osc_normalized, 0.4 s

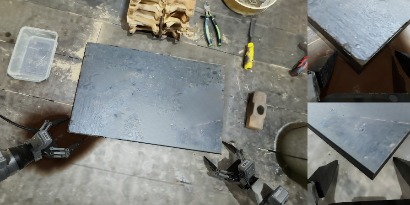R 327 -226 10, 54 65 -54, 75 -67 -5, 89. L 294 268 9, 61 -58 -55, -66 -75 5, 90. Camera 292 64 699, 22 -6 -97, 20 -97 10

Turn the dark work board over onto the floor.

[0.000, 0.027, -0.005, 0.000, 0.000, 0.000, -0.76, 0.003, -0.031, -0.008, 0.000, 0.000, 0.000, -0.76]
